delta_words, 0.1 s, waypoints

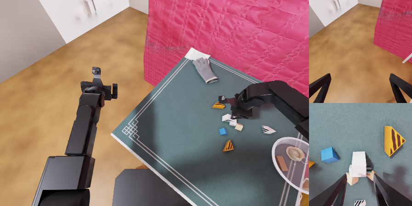R 381 595 284, 0 100 1, 28 -1 96, 46. L -237 519 393, -9 54 84, 99 14 1, 99. Base. Camera 667, 0 87 50, 100 -1 0

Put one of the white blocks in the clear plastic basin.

R right 2 down 7 near 3 ccw 2 open 1 L up 1 tipaway 0 B500500500
